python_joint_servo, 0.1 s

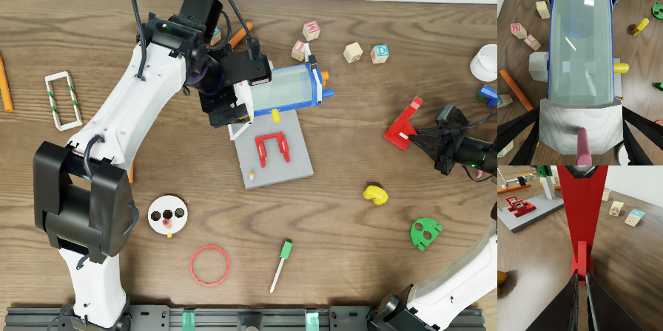R joints -37 126 75 -42 -60 -93, 382 -354 46, 50 70 -50, 81 -58 -1, 10. L joints -20 117 103 -58 26 54, 410 27 155, 11 -50 -86, -97 -23 1, 94. Camera 40 33 856, 32 -3 -95, 0 -100 4
right.servo_j([-0.654, 2.191, 1.304, -0.734, -1.051, -1.617])
right.gripper.move(0.010)
left.servo_j([-0.341, 2.040, 1.791, -1.017, 0.458, 0.935])
left.gripper.move(0.094)

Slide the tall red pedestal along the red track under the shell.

right.servo_j([-0.653, 2.176, 1.305, -0.737, -1.050, -1.615])
right.gripper.move(0.000)
left.gripper.move(0.053)
